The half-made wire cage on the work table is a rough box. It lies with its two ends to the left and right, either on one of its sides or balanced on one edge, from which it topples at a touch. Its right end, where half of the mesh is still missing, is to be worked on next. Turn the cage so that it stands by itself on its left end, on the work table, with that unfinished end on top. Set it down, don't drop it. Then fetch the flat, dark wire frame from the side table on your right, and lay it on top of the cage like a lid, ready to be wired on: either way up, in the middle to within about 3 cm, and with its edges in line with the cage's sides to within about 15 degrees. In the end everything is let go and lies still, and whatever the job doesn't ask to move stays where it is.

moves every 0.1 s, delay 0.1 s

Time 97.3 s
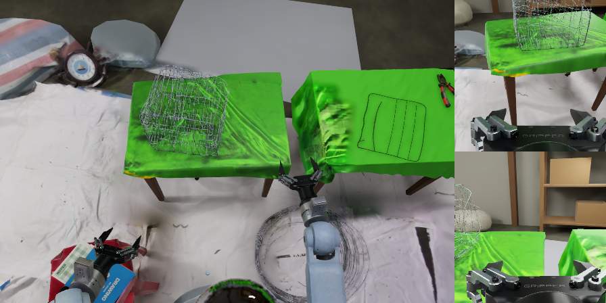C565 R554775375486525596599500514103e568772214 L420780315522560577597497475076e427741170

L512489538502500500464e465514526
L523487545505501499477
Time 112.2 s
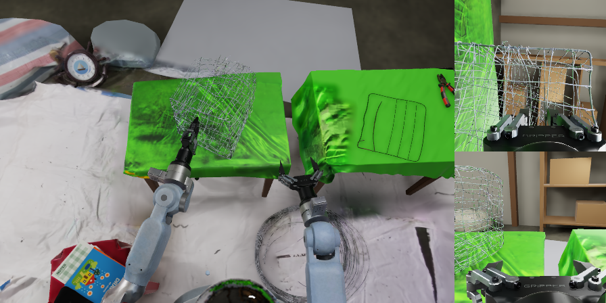C565 R554775375486525596599500514103e568772214 L472761404523510597495401511026e423771247

L500505499
L500504499e495498500
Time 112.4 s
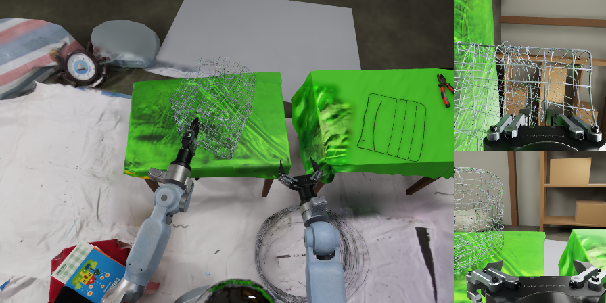C565 R554775375486525596599500514103e568772214 L472761404523510597495401511026e423771247

L500504499e495498500
L500503500
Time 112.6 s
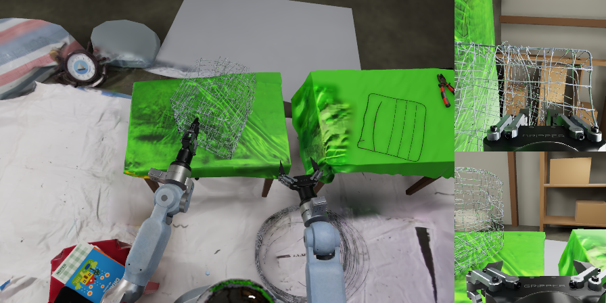C565 R554775375486525596599500514103e568772214 L472762403523510597495401511026e422771247

L500503500
L500503500
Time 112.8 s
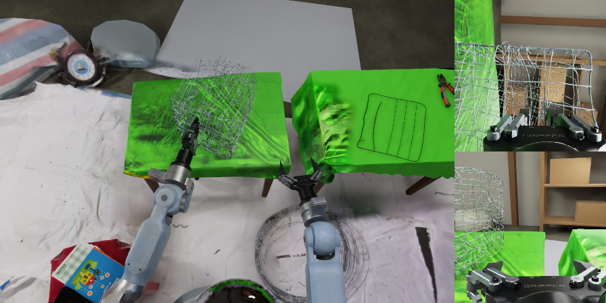C565 R554775375486525596599500514103e568772214 L472762403523510597495401511026e422771247

L500503500
L500503500
L500503500
L500502500
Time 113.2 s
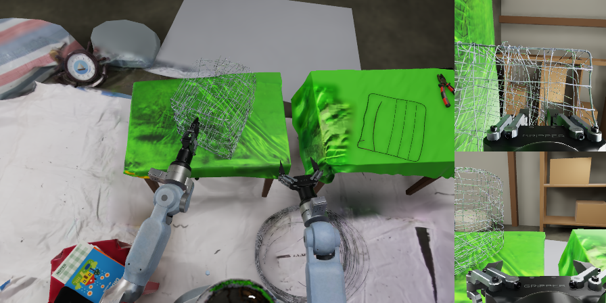C565 R554775375486525596599500514103e568772214 L472762404523510597495401511026e422771247

hold
hold
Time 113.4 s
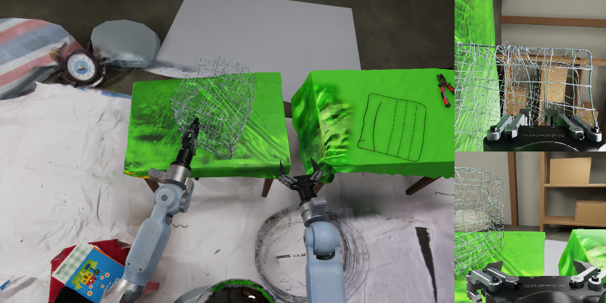C565 R554775375486525596599500514103e568772214 L472762404523510597495401512025e422771247

hold
L500501499500500500514
L500501499500500500512
L500501500500500500510
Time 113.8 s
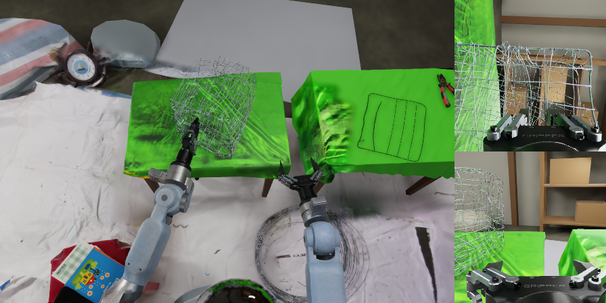C565 R554775375486525596599500514103e568772214 L472762403523510597495401512033e422771247

hold
hold
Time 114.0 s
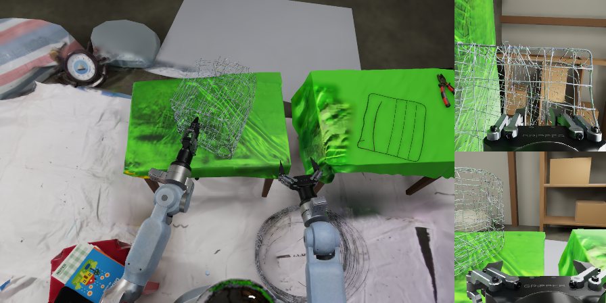C565 R554775375486525596599500514103e568772214 L472762404523510597495401512036e422771247

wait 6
L499499496
L498499492
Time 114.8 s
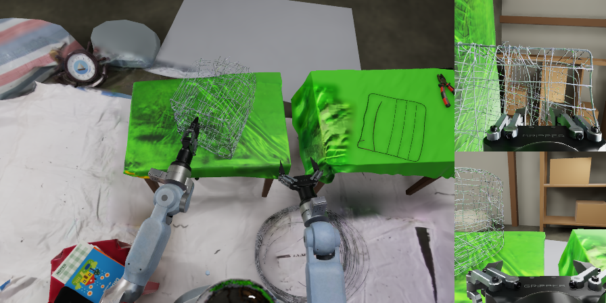C565 R554775375486525596599500514103e568772214 L472762403523510597495401512036e422771247

L496498486
L495498481
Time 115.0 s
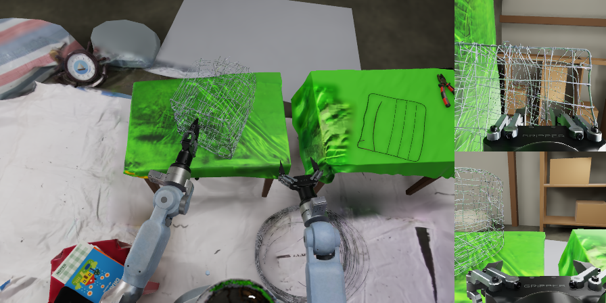C565 R554775375486525596599500514103e568772214 L472762401523510597495401512036e421771244

L493497472
L491496466
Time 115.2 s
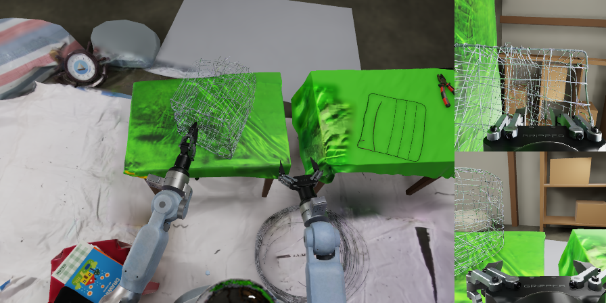C565 R554775375486525596599500514103e568772214 L471762396523510597495401512036e419770240

L488495459
L487494456
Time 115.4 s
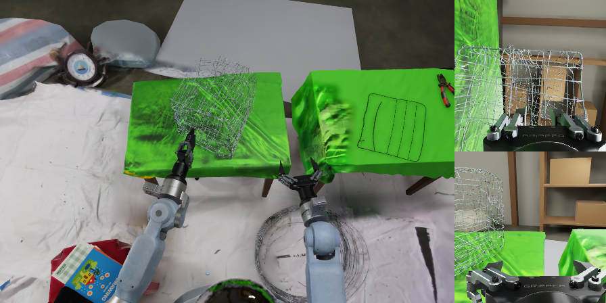C565 R554775375486525596599500514103e568772214 L468761388523510597495401512036e416769232

L484494455
L481494456
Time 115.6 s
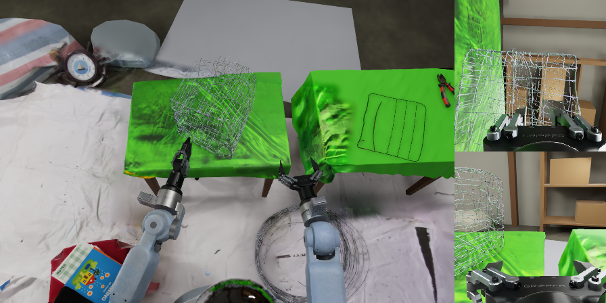C565 R554775375486525596599500514103e568772214 L465760379523510597495401512036e412766223

L479495463e491485457
L480496470e494486463
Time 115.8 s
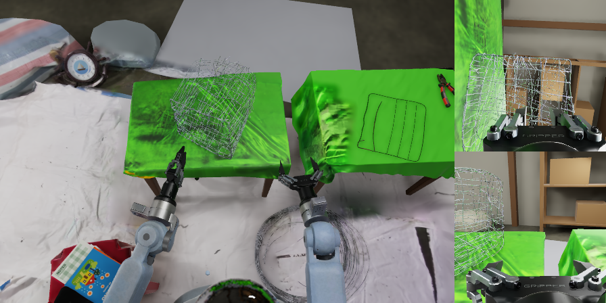C565 R554775375486525596599500514103e568772214 L461759371523510597495401512036e410763215

L483497480
L487498487
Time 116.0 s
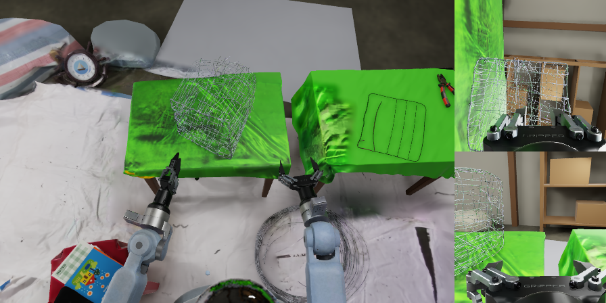C565 R554775375486525596599500514103e568772214 L457759367523510597495401512036e409761210

L494498494
L498499498
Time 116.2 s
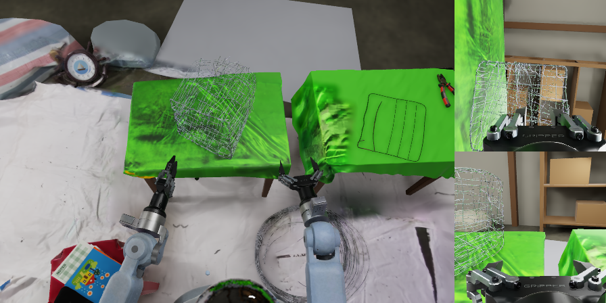C565 R554775375486525596599500514103e568772214 L455759365523511597495401512036e408760208

hold
hold
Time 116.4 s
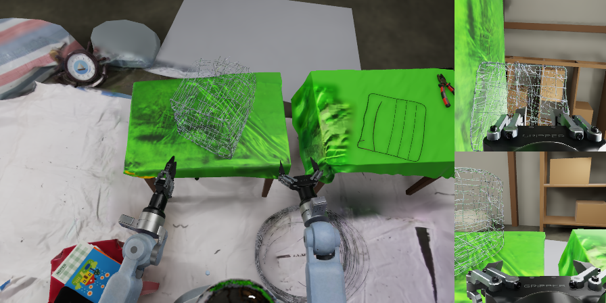C565 R554775375486525596599500514103e568772214 L455759365523510597495401512036e408760207

R509500502500500500462
R517500505500500500462
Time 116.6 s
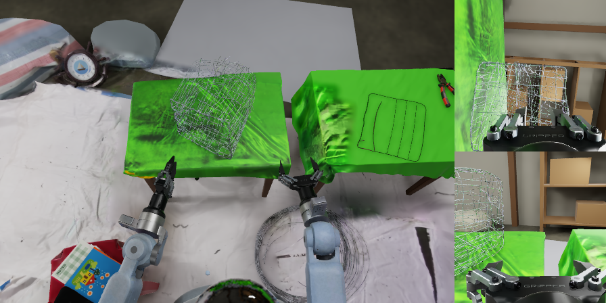C565 R555775376485525596599501515095e568772214 L455759365523510597495401512036e408760207

R533500510500501500471e533495509
R542500512499502500489e540493511
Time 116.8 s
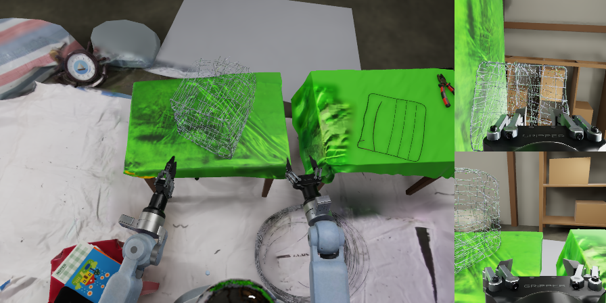C565 R560775377485525596599502515068e574771215 L455759365523510597495401512036e408760207

R555502516498503498500
R559502518498504499500
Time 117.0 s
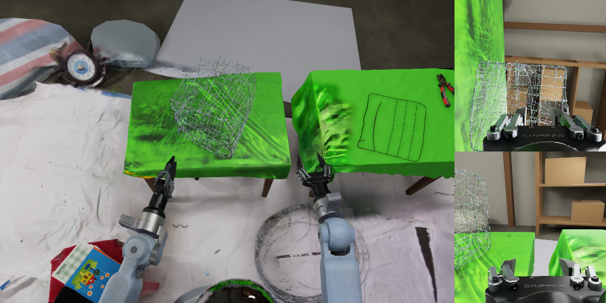C565 R570775380487526596599501513066e580770218 L455758365523510597495401512036e408760207

R564503519497506499500
R562504518496507500500
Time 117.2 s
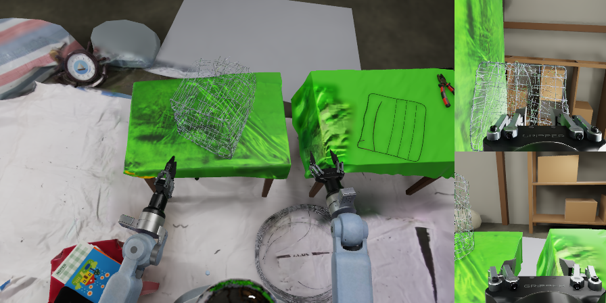C565 R583776383491528596600501509066e584769222 L455758365523510597495401512036e408760207

R561504519497507500500e523493521
R562505520497507500500e525491522
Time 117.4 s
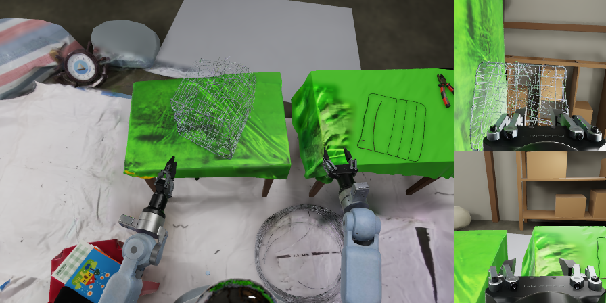C565 R595776387495530595600501505066e589768226 L455758365523510597495401512036e408760207

R563507520496507500500
R562507520496507500500
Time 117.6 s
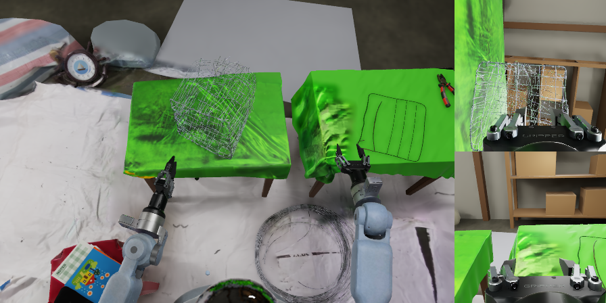C565 R607777391500533595600501500066e593766230 L455758365523510597495401512036e408760207

R561508521496508500500
R561510521495509500500
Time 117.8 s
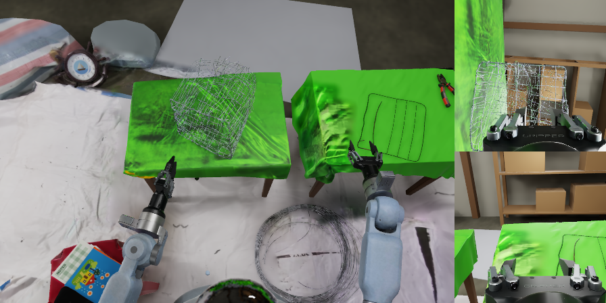C565 R620779395505535594600501495066e596765236 L455758365523510597495401512036e408760207

R560512522495509500500e519487531
R561513522495509500500e519484532
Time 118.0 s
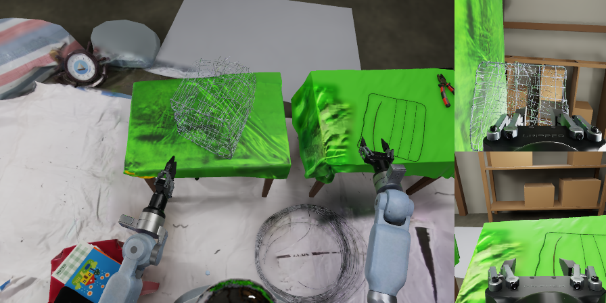C565 R632780399510538592599501488066e600763242 L455758365523510597495401512036e408760207

R558517523494509500500
R556520524494510501500
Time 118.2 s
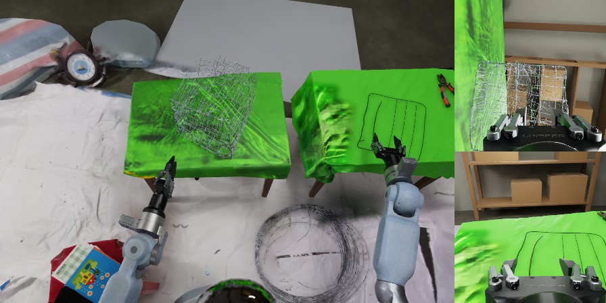C565 R643783403516541590598500482066e603760249 L455758365523510597495401512036e408760207

R548520522495509500500
R541520519495508500500
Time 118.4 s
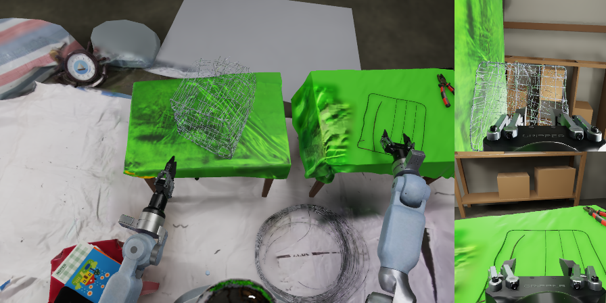C565 R654786408522544587597500476066e604757257 L455758365523510597495401512036e408760207

R530518515496506500500
R524514513498504500500
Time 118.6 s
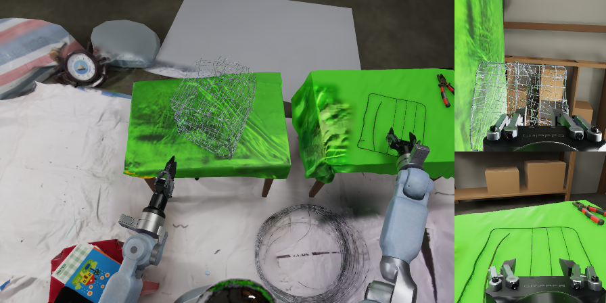C565 R660790411525547585596499472066e604755263 L455758365523510597495401512036e408760207

R516511508
R510508505e506491508
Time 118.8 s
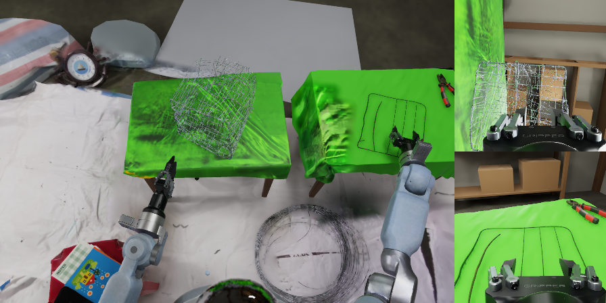C565 R663792413527547584595499470066e605753266 L455758365523510597495401512036e408760207

R505504502e506494503
R503502500
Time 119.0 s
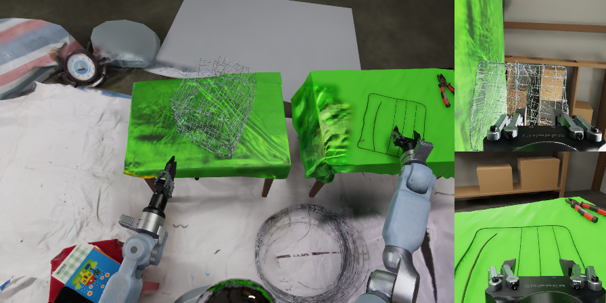C565 R665793413527547584595499470066e606752267 L455758365523510597495401512036e408760207

hold
hold
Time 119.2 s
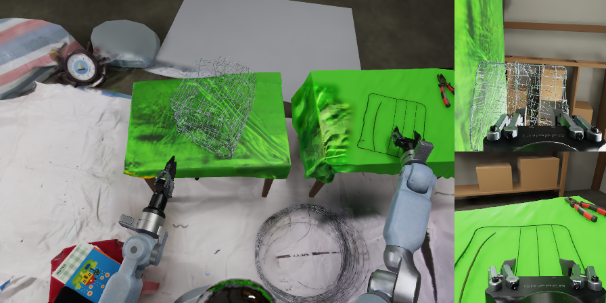C565 R665793413527548584595499470066e606751268 L455758365523510597495401512036e408760207

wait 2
R499502502
R498504504
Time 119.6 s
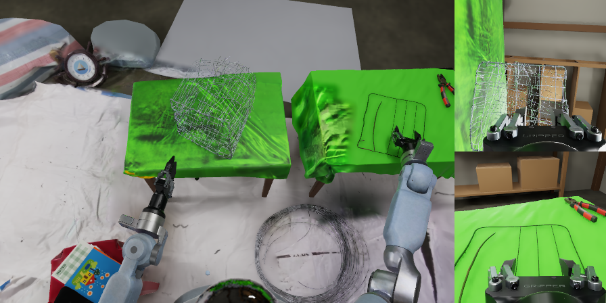C565 R665793413527547584595499470066e606751268 L455758365523510597495401512036e408760207

R497504504
R497505504
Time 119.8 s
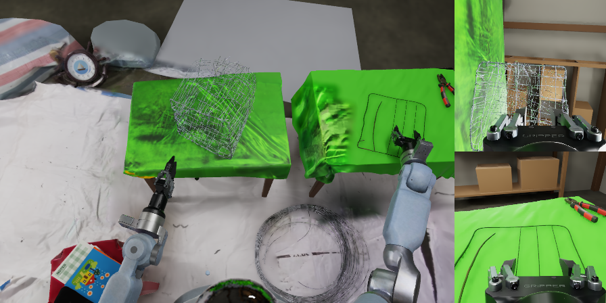C565 R664794414527547584595499470066e606751269 L455758365523510597495401512036e408760207

R497506504
R497506503
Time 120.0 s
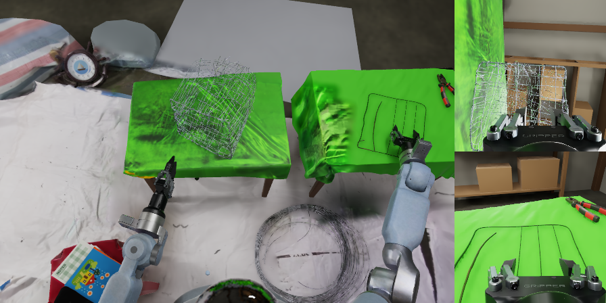C565 R664794415527547584595499470066e605751269 L455758365523510597495401512036e408760207

R497506503
R498505504
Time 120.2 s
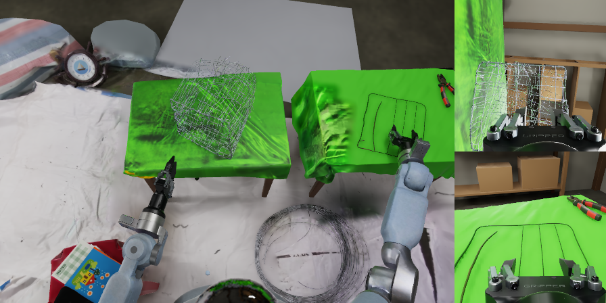C565 R664795416527547584595499470066e605751270 L455758365523510597495401512036e408760207

R497505504
R497507503
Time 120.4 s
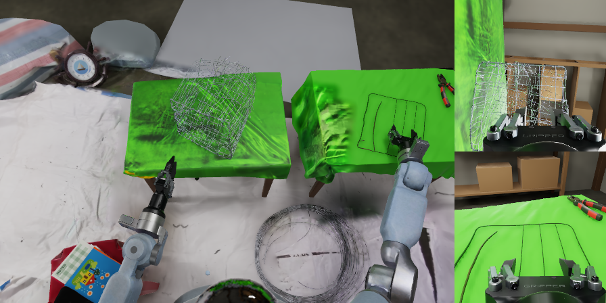C565 R663796417527547584595499470066e605751271 L455758365523510597495401512036e408760207

R497507503500499500500
R497506502
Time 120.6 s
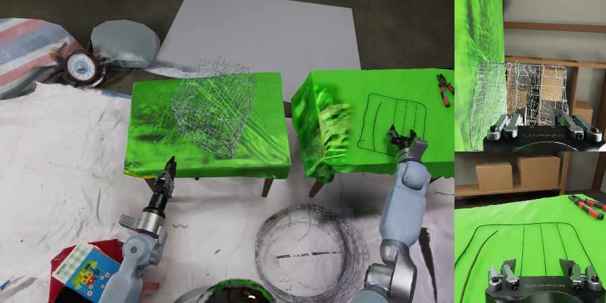C565 R663797417527547584596499470066e604750272 L455758365523510597495401512036e408760207

R498507501
R498508502
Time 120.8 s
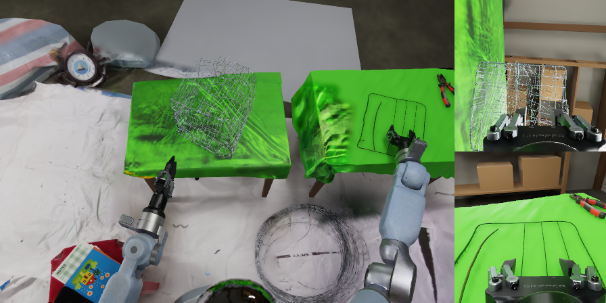C565 R663798417527547584596499471066e604750272 L455758365523510597495401512036e408760207

R497507501
R498507501
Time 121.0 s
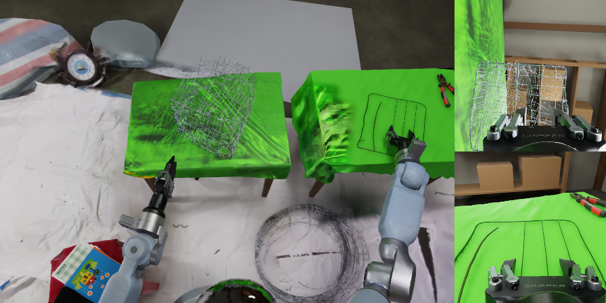C565 R663799418526547584596499471066e604750273 L455758365523510597495401512036e408760207

R498507501
R498508500
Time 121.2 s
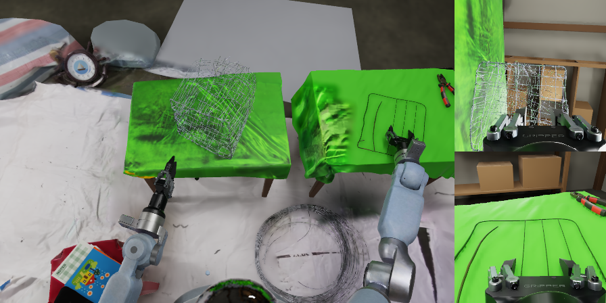C565 R663800418527547584596499471066e604750273 L455758365523510597495401512036e408760207

R498507500
R498507501
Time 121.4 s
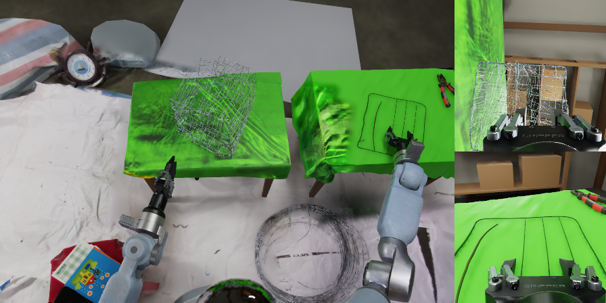C565 R663801418527547584596499471066e603750274 L455758365523510597495401512036e408760207

R498507500
R497506499
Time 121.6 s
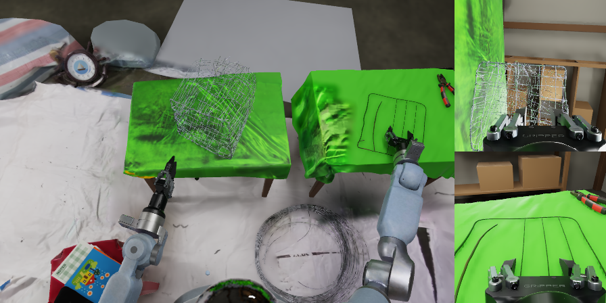C565 R663801418527546585596499471066e603750274 L455758365523510597495401512036e408760207

R500500500500500500500
hold
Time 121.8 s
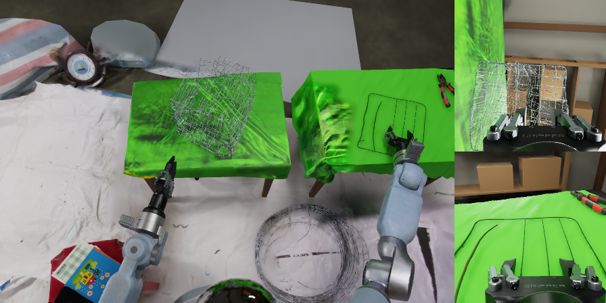C565 R663801418527546585596499471066e603750274 L455758365523510597495401512036e408760207

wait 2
R500501500500500500460
R500501500500500500460
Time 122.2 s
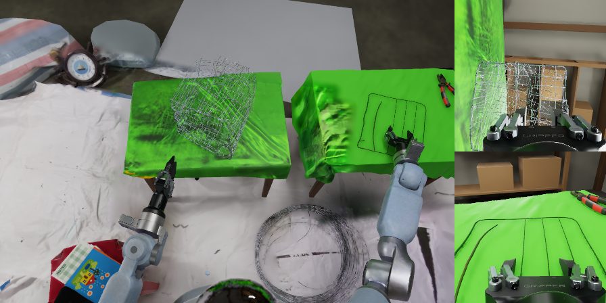C565 R663801418527546585596499471056e603750274 L455758365523510597495401512036e408760207

R499501499500500500460
R499501499500500500460
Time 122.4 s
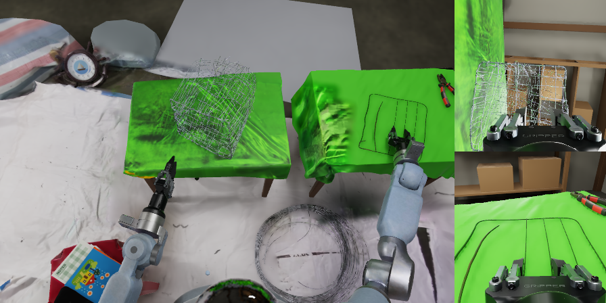C565 R663801418527546585596499471042e603750274 L455758365523510597495401512036e408760207

R499502500500500500460
R500501500500500500460
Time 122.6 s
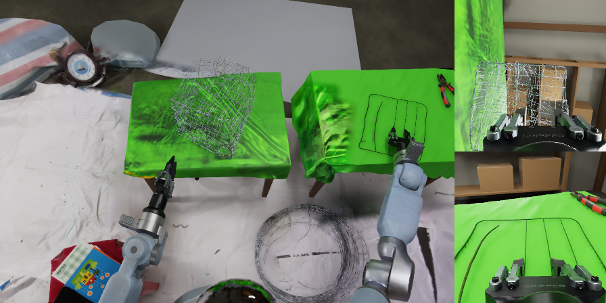C565 R663801418527546585596499471042e603750274 L455758365523510597495401512036e408760207

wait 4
R498492499
R497483498
